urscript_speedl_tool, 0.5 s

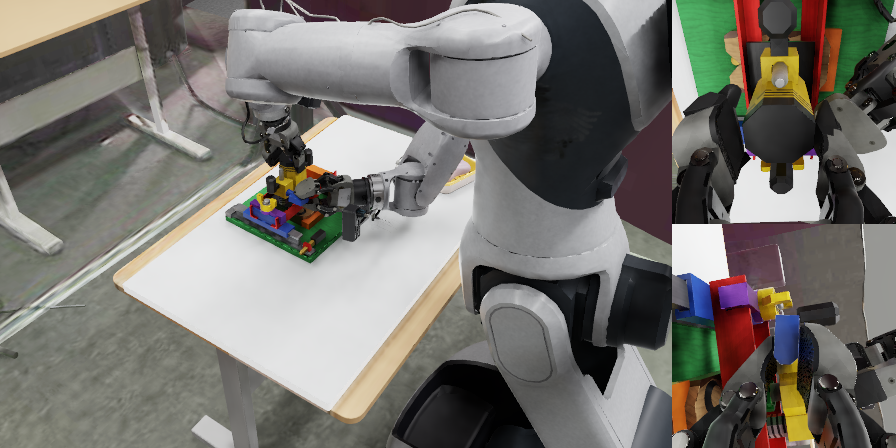R -76 781 1028, -98 -4 -18, 1 -98 17, 14. L -93 737 1086, 16 96 21, 82 0 -58, 45. Camera 883, 0 64 77, 100 0 0

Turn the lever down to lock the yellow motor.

speedl(in_tool([0.000, -0.002, -0.001, 0.01, 0.00, -0.01]), a=5) # right
rq_move(182) # right
speedl(in_tool([0.000, 0.000, 0.000, 0.00, 0.00, 0.00]), a=5) # left
rq_move(255) # left
